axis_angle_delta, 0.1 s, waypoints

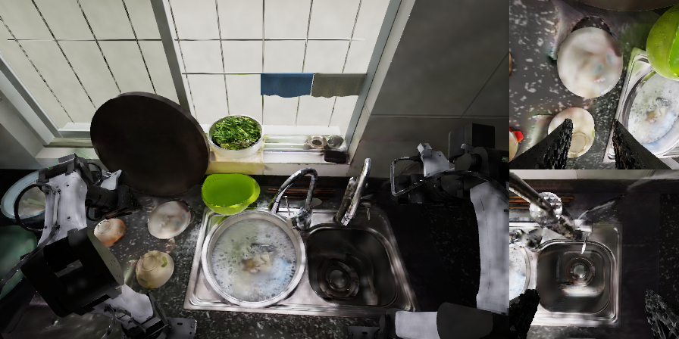R 276 -348 313, 44 2 -90, 0 -100 -3, 94. L 284 421 200, 33 -27 -90, 21 -91 35, 39. Camera -110 24 832, 67 4 -74, 4 -100 -2

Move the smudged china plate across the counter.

left position: 0.8 2.5 -6.9; rotation: -0.97 0.00 0.25 17.4; gripper: 2.6
